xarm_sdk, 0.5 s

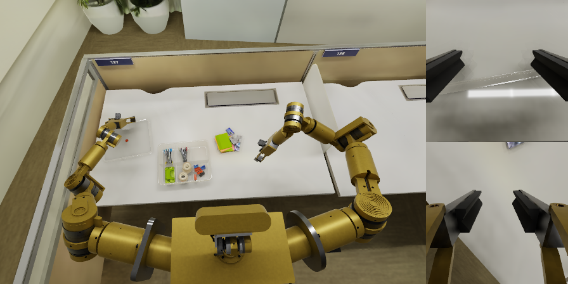R 404 -219 160, 15 14 -98, 82 -57 4, 43. L 773 559 23, 70 -1 -71, -1 -100 1, 87. Camera -86 43 1266, 46 -2 -89, -5 -100 -1
right.set_servo_cartesian([403.9, -218.8, 160.4, 177.6, -11.6, 55.4])
right.set_gripper_position(403)
left.set_servo_cartesian([773.1, 558.8, 22.7, 179.6, -44.4, 0.0])
left.set_gripper_position(812)

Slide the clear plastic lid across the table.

right.set_servo_cartesian([404.0, -218.8, 160.5, 177.5, -11.5, 55.4])
right.set_gripper_position(420)
left.set_servo_cartesian([779.1, 560.7, 20.0, 179.3, -44.8, 0.1])
left.set_gripper_position(805)
